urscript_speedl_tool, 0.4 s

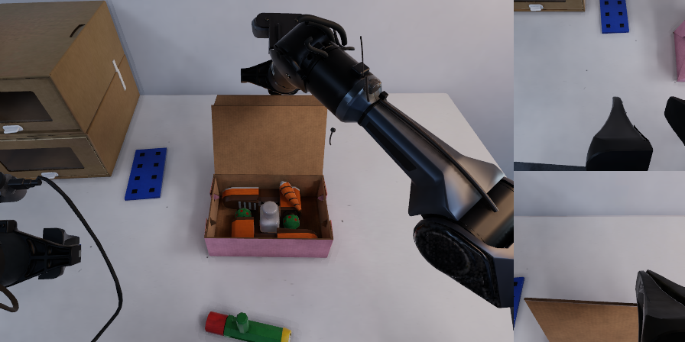R 37 328 505, -7 67 74, 100 5 5, 0. L -274 363 187, -3 82 57, 100 1 4, 45. Camera 575, -1 76 65, 100 1 0

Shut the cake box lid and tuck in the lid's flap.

speedl(in_tool([0.001, -0.001, 0.007, -0.01, 0.00, 0.02]), a=5) # right
rq_move(255) # right
speedl(in_tool([0.003, -0.003, -0.005, 0.02, 0.04, -0.01]), a=5) # left
rq_move(136) # left
